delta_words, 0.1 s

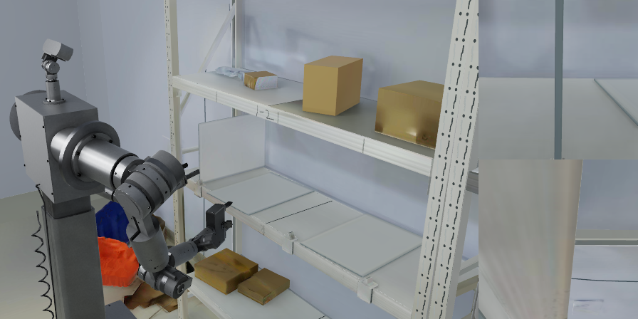R -43 1003 2058, 44 -1 90, 0 100 1, 94. L -222 871 2258, 79 -18 58, 59 0 -81, 96. Base. Camera 961, 0 34 94, 100 0 0

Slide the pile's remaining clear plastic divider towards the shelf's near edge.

R left 3 near 2 tipaway 0 close 1 L left 6 up 4 near 4 open 1 B500500500
